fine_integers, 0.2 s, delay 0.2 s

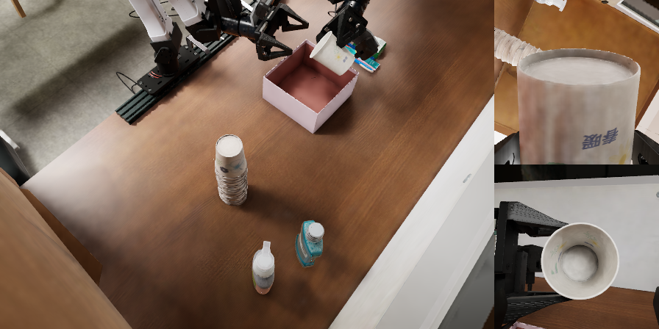R 326 -95 255, 97 23 12, 23 -97 1, 92. L 407 -68 249, 25 -97 -2, 46 10 88, 69. Camera 665 -661 871, -30 35 -89, 76 65 0
32630,-9481,25503,-19647,-2407,-22185,9194,40724,-6818,24862,14860,5746,-1817,6863

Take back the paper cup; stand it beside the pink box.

35288,-8602,26107,-19609,-2484,-22178,9180,40747,-6824,24925,14856,5737,-1811,6319
